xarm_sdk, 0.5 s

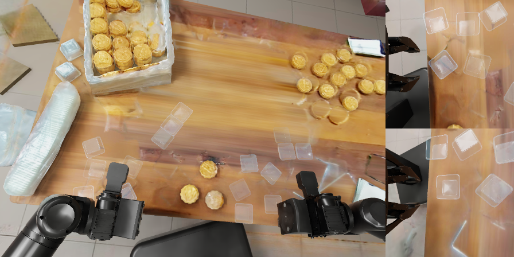R 141 -298 81, -14 7 -99, -41 -91 -1, 42. L 375 193 77, 2 -1 -100, -51 -86 0, 50. Camera 347 86 893, 23 -25 -94, -38 -92 15
right.set_servo_cartesian([141.0, -298.3, 80.8, -179.5, 9.3, -24.2])
right.set_gripper_position(340)
left.set_servo_cartesian([375.1, 192.8, 76.9, -179.9, -1.6, -30.5])
left.set_gripper_position(409)

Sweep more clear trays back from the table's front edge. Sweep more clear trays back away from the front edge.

right.set_servo_cartesian([157.6, -306.9, 21.9, -180.1, 8.0, -24.3])
right.set_gripper_position(336)
left.set_servo_cartesian([393.2, 183.7, 17.2, -180.0, -1.3, -27.9])
left.set_gripper_position(414)
